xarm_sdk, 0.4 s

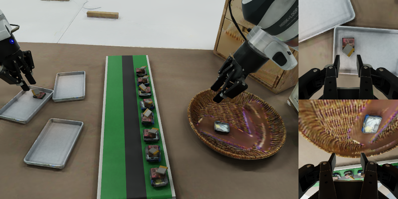R 520 -229 98, 2 43 -90, -99 10 3, 51. L 605 356 49, -6 -24 -97, -98 20 1, 34. Camera 6 -17 516, 75 -3 -66, -1 -100 3
right.set_servo_cartesian([519.7, -229.1, 98.5, 178.1, 25.5, -96.5])
right.set_gripper_position(489)
left.set_servo_cartesian([604.8, 356.1, 48.9, 179.6, -14.3, -101.6])
left.set_gripper_position(326)

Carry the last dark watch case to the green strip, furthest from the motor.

right.set_servo_cartesian([474.1, -266.1, 78.6, 180.2, 24.9, -97.0])
right.set_gripper_position(484)
left.set_servo_cartesian([604.8, 356.2, 48.9, 179.6, -14.2, -101.6])
left.set_gripper_position(329)
